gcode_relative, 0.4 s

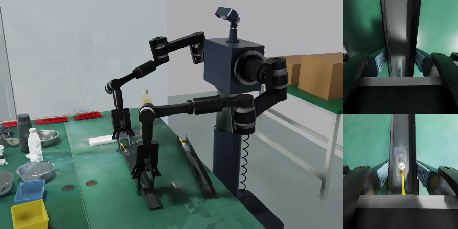R 569 -61 30, 1 50 -87, 100 -1 1, 50. L 574 338 23, 6 0 -100, 100 -1 6, 52. Camera 938 1679 859, -32 -88 -34, -94 34 0

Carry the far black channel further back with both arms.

T1 G91 G1 X0.6 Y-0.7 Z-7.0 A0.0 B0.0 C0.0 S47.0
T2 G91 G1 X-0.3 Y-0.3 Z-7.3 A0.0 B0.0 C0.2 S49.0
